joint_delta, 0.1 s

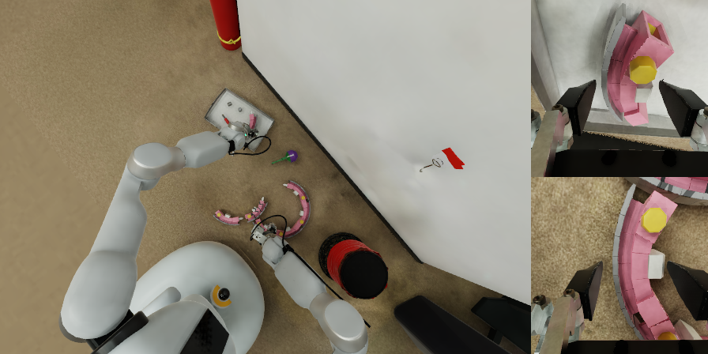R joints 11 86 -109 76 54 -28 -5, 266 32 36, -4 17 -99, 97 25 0, 65. L joints 10 -51 54 -43 70 -14 21, 533 454 35, 38 18 -91, -42 91 0, 65. Camera 382 164 1267, 4 5 -100, 76 -65 0

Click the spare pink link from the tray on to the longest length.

R482500512481477497489501 L500486502526502498488501
